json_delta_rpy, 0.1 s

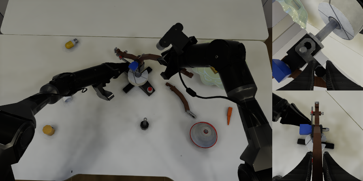R 458 -66 266, 35 54 -76, 85 -53 0, 12. L 494 59 126, 54 -77 -35, 38 59 -71, 12. Camera 106 -16 863, 38 3 -93, 9 -100 0

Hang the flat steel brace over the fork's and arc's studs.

{"right": {"position": {"x": 0.5, "y": -0.9, "z": -0.6}, "rotation": {"roll": 0.1, "pitch": 0.2, "yaw": -0.2}, "grip": 0.00}, "left": {"position": {"x": -0.3, "y": -1.2, "z": 0.7}, "rotation": {"roll": -0.5, "pitch": -0.4, "yaw": -0.3}, "grip": 0.10}}
